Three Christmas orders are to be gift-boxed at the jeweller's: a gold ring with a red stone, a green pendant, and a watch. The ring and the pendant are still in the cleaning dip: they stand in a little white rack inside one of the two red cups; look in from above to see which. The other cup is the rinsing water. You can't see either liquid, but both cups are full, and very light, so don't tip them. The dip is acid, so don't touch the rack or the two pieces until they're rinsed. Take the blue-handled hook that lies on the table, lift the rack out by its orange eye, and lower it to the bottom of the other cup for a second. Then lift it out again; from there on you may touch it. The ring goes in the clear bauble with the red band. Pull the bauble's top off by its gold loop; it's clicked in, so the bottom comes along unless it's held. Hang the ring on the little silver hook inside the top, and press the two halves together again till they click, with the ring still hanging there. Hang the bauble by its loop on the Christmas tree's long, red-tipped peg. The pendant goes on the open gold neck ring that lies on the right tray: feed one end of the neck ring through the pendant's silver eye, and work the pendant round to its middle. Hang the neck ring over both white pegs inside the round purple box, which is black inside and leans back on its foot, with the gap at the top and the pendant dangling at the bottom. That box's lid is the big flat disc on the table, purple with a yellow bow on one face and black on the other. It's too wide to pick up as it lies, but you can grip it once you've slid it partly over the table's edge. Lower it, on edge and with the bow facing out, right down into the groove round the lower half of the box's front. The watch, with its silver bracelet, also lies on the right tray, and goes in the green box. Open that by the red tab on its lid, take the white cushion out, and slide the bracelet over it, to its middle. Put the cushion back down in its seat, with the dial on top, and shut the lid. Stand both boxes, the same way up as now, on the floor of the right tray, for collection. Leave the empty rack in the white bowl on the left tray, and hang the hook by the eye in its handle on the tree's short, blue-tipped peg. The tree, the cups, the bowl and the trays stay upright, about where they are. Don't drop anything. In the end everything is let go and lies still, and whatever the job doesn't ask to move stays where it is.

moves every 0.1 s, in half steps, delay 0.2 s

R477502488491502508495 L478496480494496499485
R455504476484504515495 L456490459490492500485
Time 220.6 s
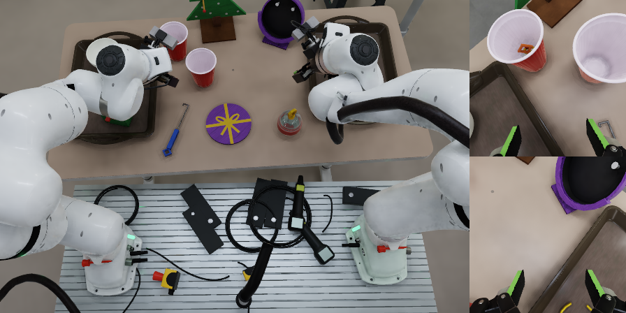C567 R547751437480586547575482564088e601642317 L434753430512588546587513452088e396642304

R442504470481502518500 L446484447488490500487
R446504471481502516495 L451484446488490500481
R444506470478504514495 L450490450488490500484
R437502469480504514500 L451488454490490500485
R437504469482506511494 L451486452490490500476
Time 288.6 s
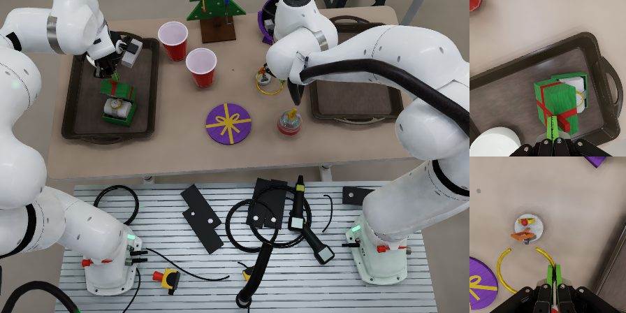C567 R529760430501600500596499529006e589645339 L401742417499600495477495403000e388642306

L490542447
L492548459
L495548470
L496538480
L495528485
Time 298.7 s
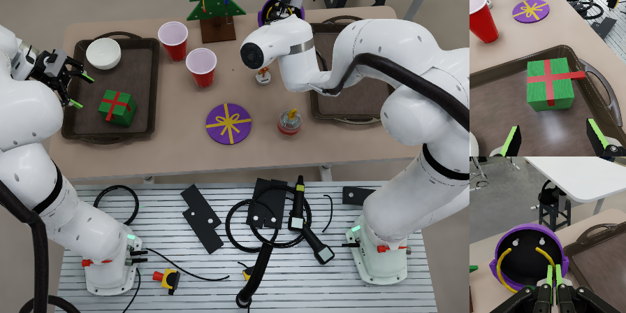C567 R536742472537553576590497457006e584649349 L381753411565575485477500403088e389646332

R501506516504498501494
R501508518504498501494
R501510516505498503494
R501508514
R499504508
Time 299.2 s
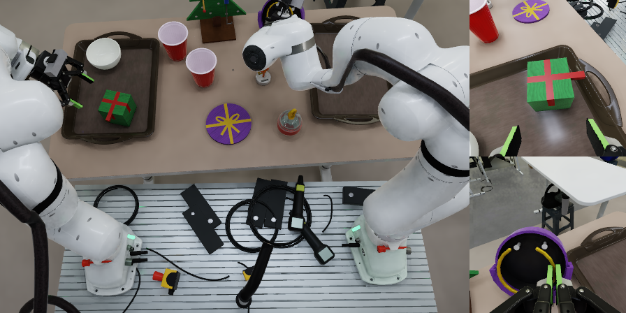C567 R536743475536551578591499459006e584650351 L381753411565575485477500403088e389646332

R499502504
hold
hold
hold
hold
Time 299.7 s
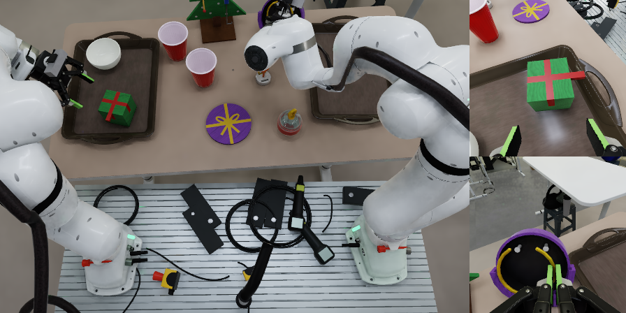C567 R537744477535550579591501459006e584650352 L381753411565575485477500403088e389646332

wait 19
R504508509
R510516521
R511522528500498502494
R511520528
R508512523
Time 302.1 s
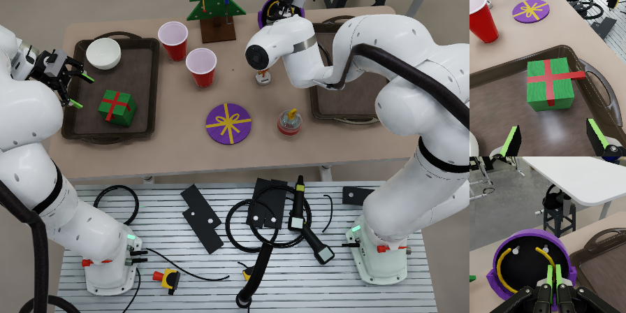C567 R538746479535550579591501459006e583651354 L381753411565575485477500403088e389646332

R505510517
R503510516
R507510515
R507508517
R507508515
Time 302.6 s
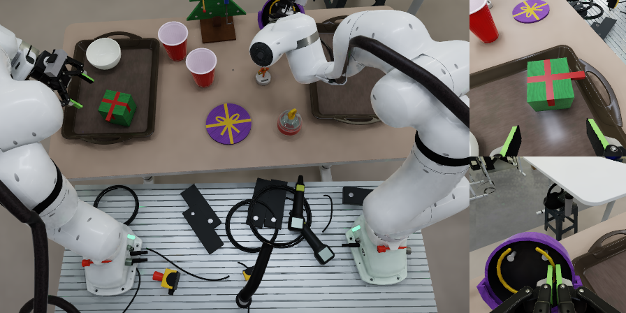C567 R540750485534550579592501460006e583653358 L381753411565575485477500403088e389646332

R504506509
R503506508
R504504509
R504506511
R501506506
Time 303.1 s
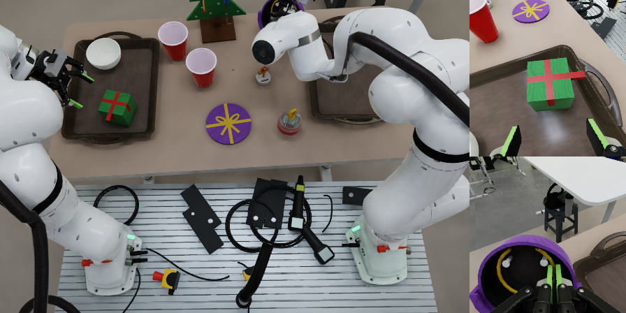C567 R541751488534550579592501460006e583655361 L381753411565575485477500403088e389646332

R498506498
R497506494
R499506494
R501504496
hold
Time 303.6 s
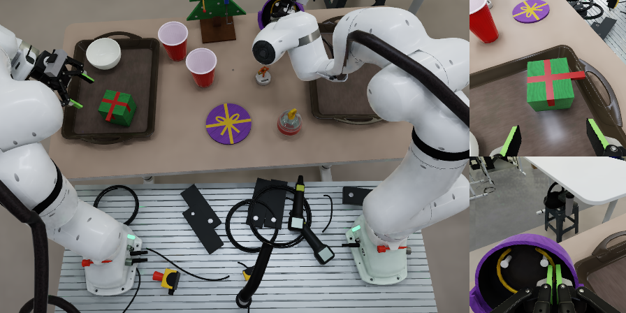C567 R541753488534551579592502460006e583655362 L381753411565575485477500403088e389646332

hold
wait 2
R500500498500500500514
R500498498500500500507
R500498498500500500506
hold
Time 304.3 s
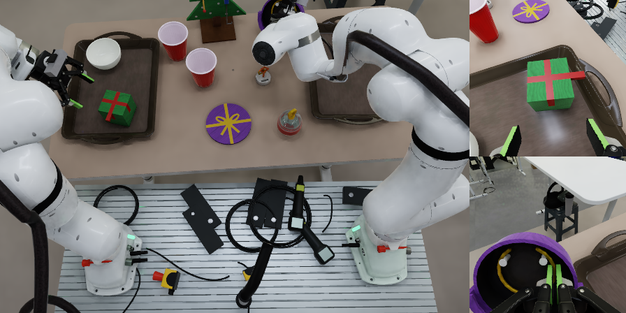C567 R541754488534550579592502460016e583655362 L381753411565575485477500403088e389646332

hold
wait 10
R497494492
R493490483
R486482470
R486480466
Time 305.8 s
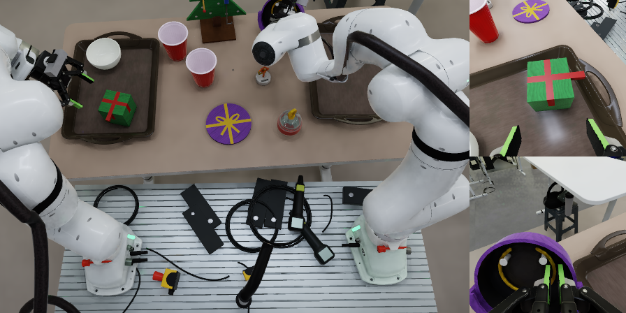C567 R541753487534550579592502460012e583655361 L381753411565575485477500403088e389646332

R483474452497498494500
R481470440492498489500
R488478437479492475505 L514492485488496510500
R496488444466488461505 L527486469475494521500
R502500455461484462506 L538478463472494527500
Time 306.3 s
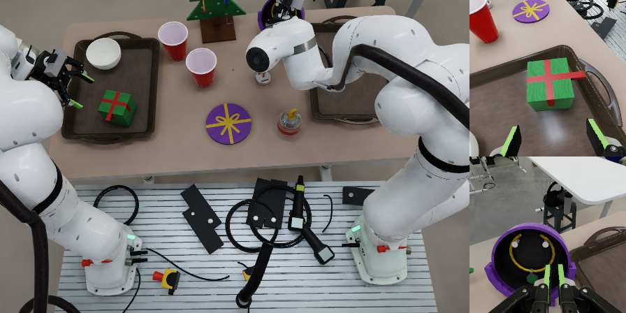C567 R537747475535552578592494463013e583651353 L381753410564575484478498403088e389646330

R498496456459482465500 L532482462474492525500
R498494456457480467505 L530488464472494525500
R500494455455480468500 L535488467472494525500
R496496458455476474505 L541488470475494531500
R498496458455474476500 L541488470482492534500
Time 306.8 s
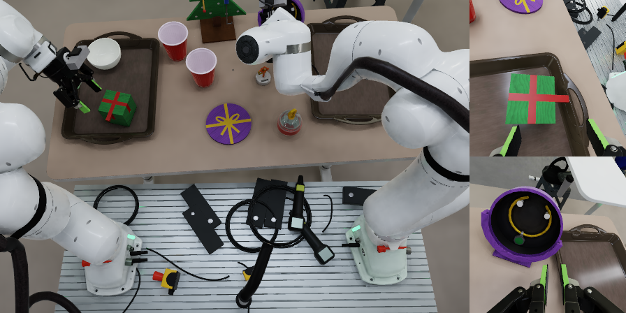C567 R537746463543565563588453488022e584648347 L389749401548581467488469406088e385644319

R501496459455472478505 L545492469484490533500
R501498459454470480500 L544498474486490533500
R497496462454468484500 L547502477484492533500
R499494464455468486500 L549498479484492535500
R499496462455466488505 L549498479490490536500
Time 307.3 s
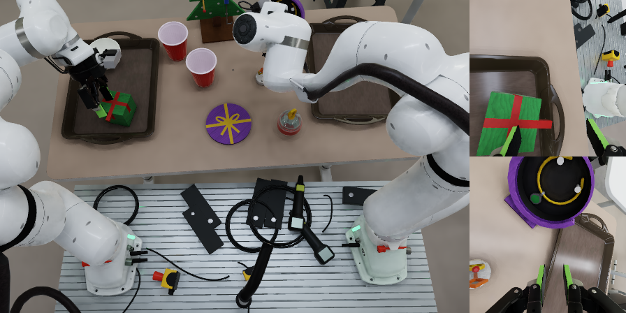C567 R536745452544578545573440534029e585647343 L400747394527585455507451413088e385643314

R497496464455464490505 L547500481497490537500
R498494466456464494506 L551502480499488537500
R497496464457464496500 L551504480499488537500
R498496466457462498500 L552504484501490536500
R500496465457460500500 L552504486501490538500
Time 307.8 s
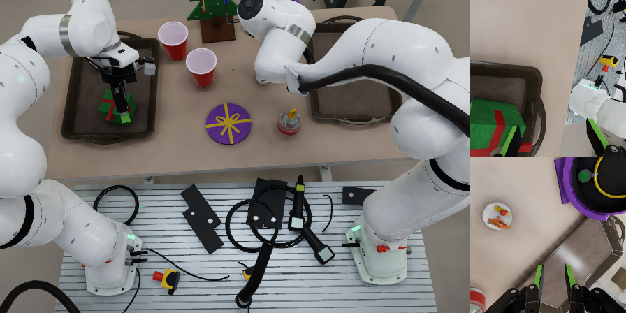C567 R536744442540588525549457576036e586646341 L413747389503586449532451419088e389643313

R500494465458460504505 L552502486505490538500
R498494466460458505505 L553502488511490537500
R498496468461458507505 L555502488514490534500
R500496465461458509500 L555504488514490534500
R501496484479476506500 L530504497508494521500
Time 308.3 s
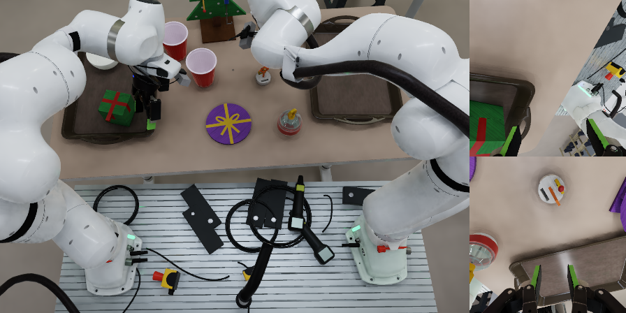C567 R535744432532595502510495599042e587646341 L429748384477585453556472422088e395642316

R500498498494496501500 L508502501501498508500
L492498503
L496498501
L504500497
hold
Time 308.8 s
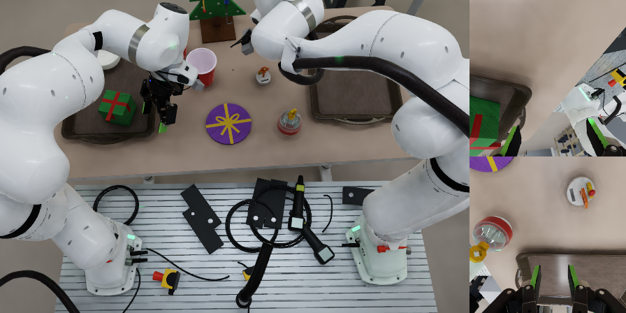C567 R536743429530595495501505600043e587646341 L433749384470584455560480423088e398643317

hold
R499500486485480507500 L524502496508496513500
R499498472470462512500 L547504491517492525500
R500494465462458517500 L565506488522492533500
R500494467465458519500 L560508493524492530500
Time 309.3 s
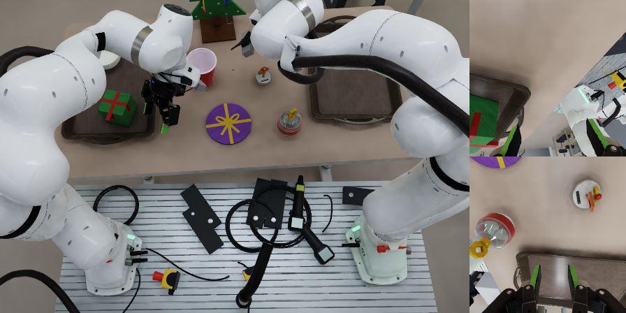C567 R535743427528595491490512599043e587646342 L435749383467584457563486424088e399643317

R496498466467458522500 L552506497525490528500
R498498468468458524500 L556504494525490528500
R498494468469458528505 L558506495529492525500
R500494467469460528505 L557506498530492521500
R498496468471460530500 L556504496534492518500
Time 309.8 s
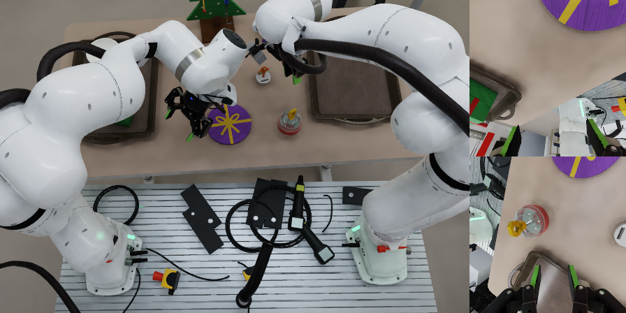C567 R535742419518594471449534579044e588646343 L451751380448581472569521431088e409644319

R498498468474460533500 L558504495533492516500
R498496468474462535500 L560508497533494516500
R500496465474462535500 L559506499535494516500
R498496466477464539500 L557504500537494512500
R496496468479466542500 L559504499538496505500
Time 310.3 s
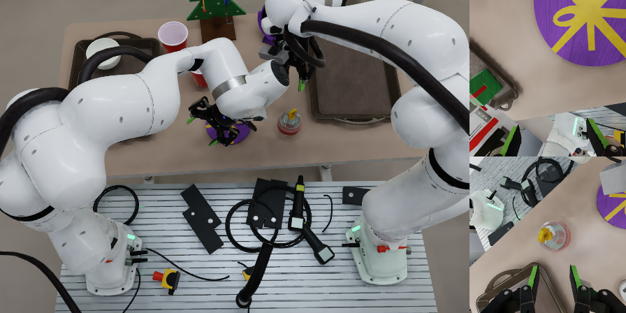C567 R535741409505587450413528541048e589646345 L467753378436577495568553449088e419647321

R500496467480468544500 L557506500539496503500
R500496465480468544500 L559506501539496501500
R500498480488482525500 L561508499538496499500
R501500496497496507500 L561506501538496497500
L557506502537498493500
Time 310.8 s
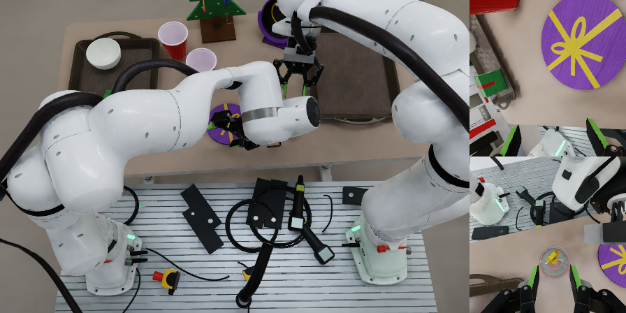C567 R535740401492576435401500512048e590647346 L483754377435573519569568474088e428650321

L560506503537498489500
L560506503536498487500
L560506503537498489500
L562508505536500485500
L562508505533500482500
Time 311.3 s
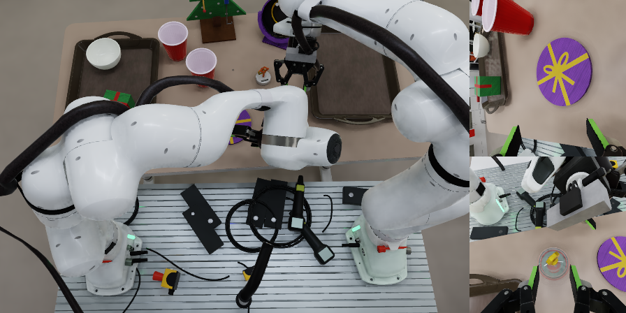C567 R534740401492576436401500512048e590647346 L496755377440570539575566497088e434653320

L558504506530502476500
L556504506530502476500
L558506506530502476500
L558508506530502476500
L561506509526502473500
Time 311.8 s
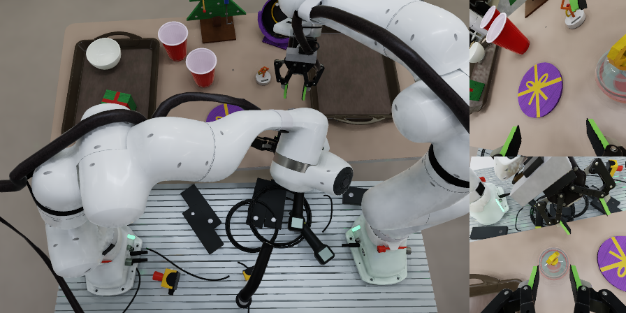C567 R534740401492577436401500512048e590647346 L512757378454566559586549514088e439656318

L559504510523504469500
L557502510520504466500
L557504510520504466500
L554504508521504468500
L557504510521504468500
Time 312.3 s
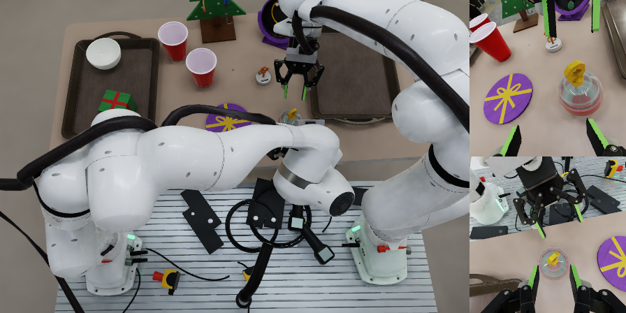C567 R534740401492577436401500512048e590647346 L527758379473562574596519520088e443658316

L534504506511504482500
L511502504
L501498504
hold
hold
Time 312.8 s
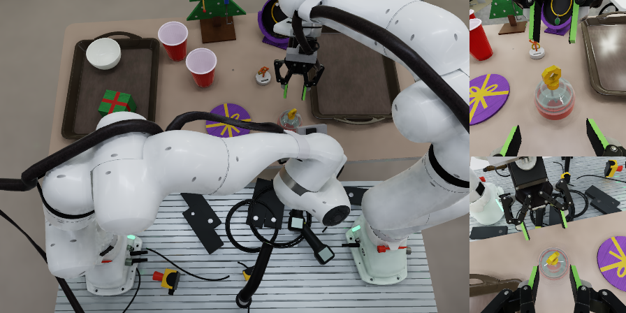C567 R534740401492576436401500512048e590647346 L535758380485558580598500518088e445659316

hold
L498516525
L497530549
L497540562
L499532549
L502514524
L500510520
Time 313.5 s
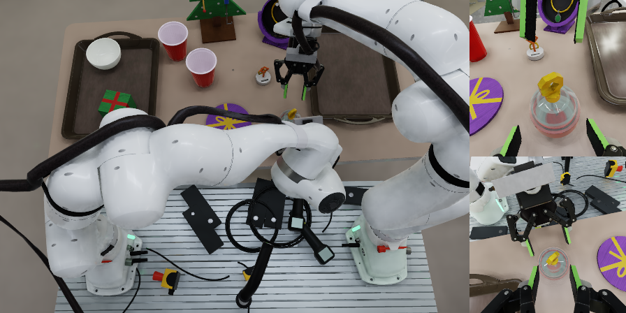C567 R534740401492576436401500512048e590647346 L534764389485558580598501518088e446661318

L498514523
L498518525
L500510512
L501504508
L500504510
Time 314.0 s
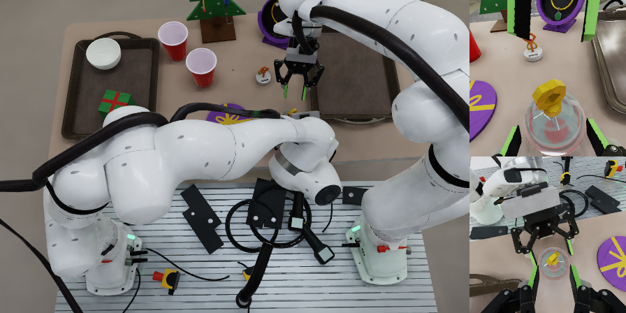C567 R534740401492576436401500512048e590647346 L533768394485558580598501518088e448663321

L499510514
L499512514
L501510514
L500506512
L501504508
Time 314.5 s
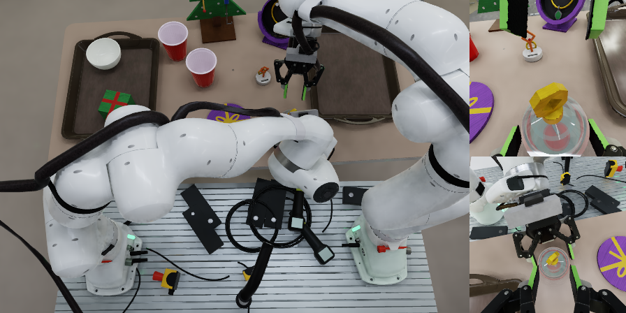C567 R534740401492576436401500512048e590647346 L533769397485558580598501518088e449664321

hold
L502500502502500500460
L502500500502500500460
L502500500502500500460
L500500500500500500460
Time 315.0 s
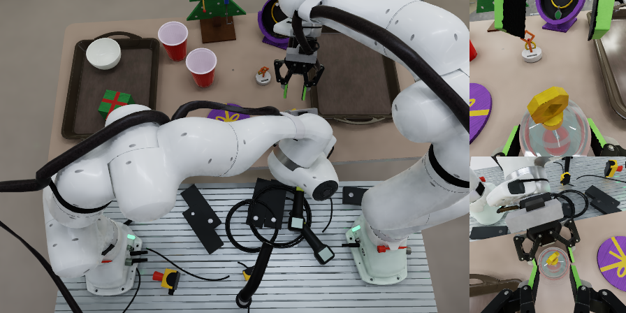C567 R534740401492576436401500512048e590647346 L533770398485558580598500518081e449664322

L500500500500500500460
L500500500500500500460
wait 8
L502498502500514500490
L504494501500528500490
L498494500500534498490
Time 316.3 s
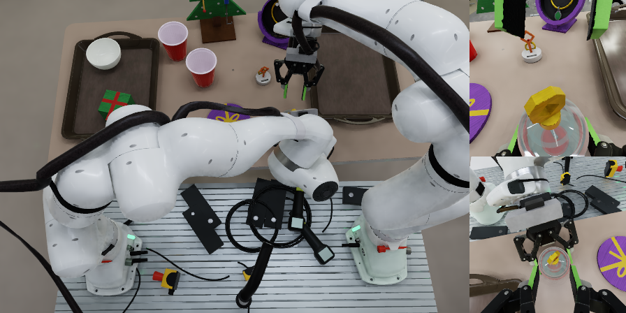C567 R534740401492576436401500512048e590647346 L533770398486557581599501517077e448664322

L494494501500534498490
L502496500500534498490
L502498500500534500490
L500496502500532500490
L500496500500532498490
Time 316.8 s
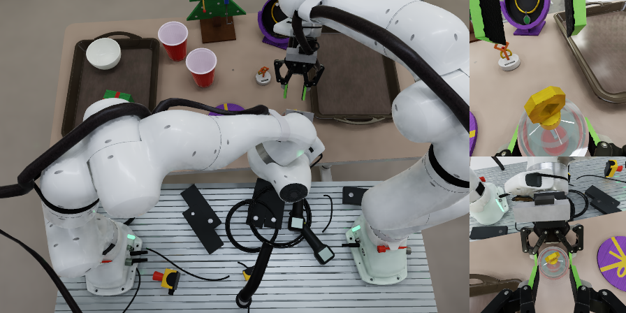C567 R534740401492576436401500512048e590647346 L535770398510558581599501487077e441658322

L500496500500534498490
L500496500500534498490
L500500500500534498490
L502502498500534498490
L500502498500520498490
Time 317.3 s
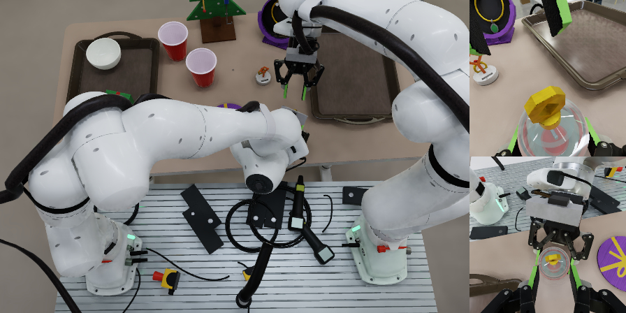C567 R534740401492576436401500512048e590647346 L536770398534558574591501458077e435655324

hold
hold
hold
hold
hold
hold
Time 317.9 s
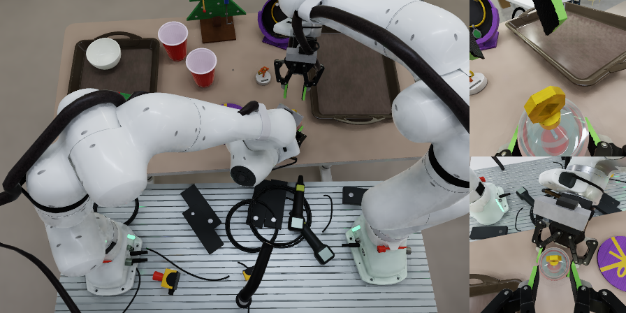C567 R534740401492576436401500512048e590647346 L536770398543558569585500447077e434654325

hold
R498520490500498500500
R498536480500496500500
R496536480
R497524484
R500516488500498500500
R499520486
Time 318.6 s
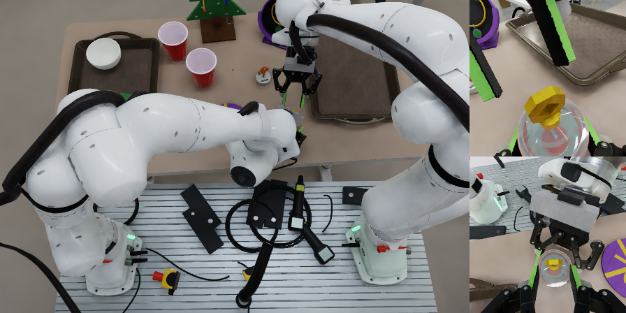C567 R534746398493576436401500511048e590647346 L536770397543558569585500447077e434654325

R496520489
R497514492
R499510492
R499510492
R498510490
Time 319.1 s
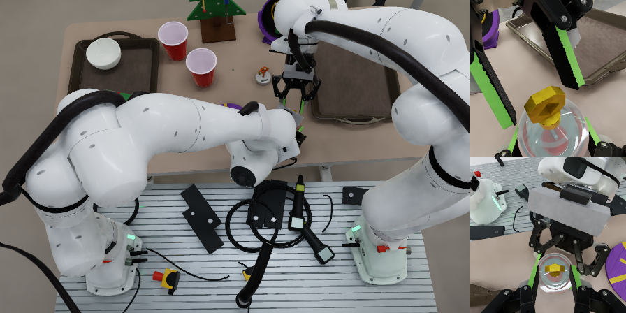C567 R534750395494576436400500510048e590646345 L536770397543558569585500447077e434654325

R496512489
R497506494
hold
R500498500502498500460
R500500500500498500460
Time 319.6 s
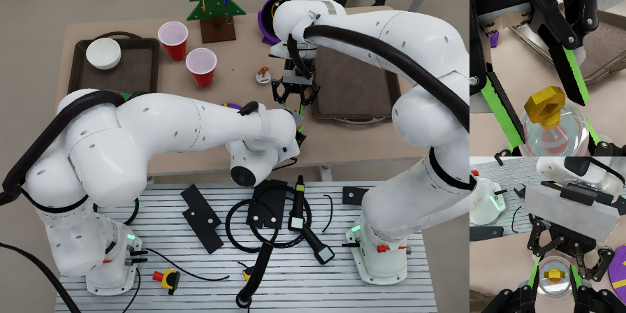C567 R533752393494576436400500510048e590646344 L536770397543558569585500447077e434654325

R500500500500500500460
R500502500500500500466
R500500500500500500471
R500500500500500500471
R500500500500500500471
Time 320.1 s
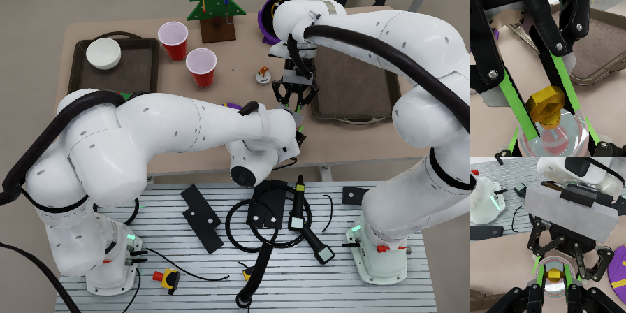C567 R533752393494577436400500509029e590646344 L536770397543558569585500447077e434654325

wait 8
R500496500
R500490500
R500484500
R500478500
R502462500500492498490
R505452503500484500490
R508452513500476500490
R514456522500472500490
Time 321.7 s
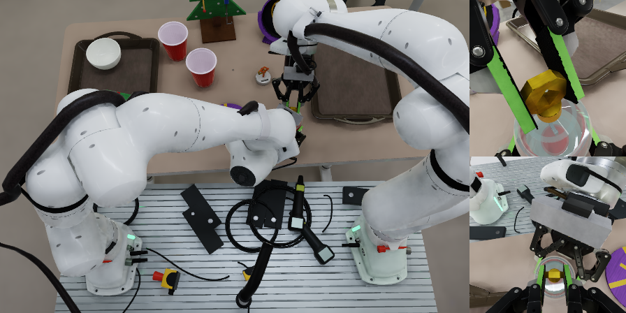C567 R534747394496577436400500506029e590646343 L535770398543558569585500447077e434654325

R511476516498484498490
R501492506
hold
hold
R498496500
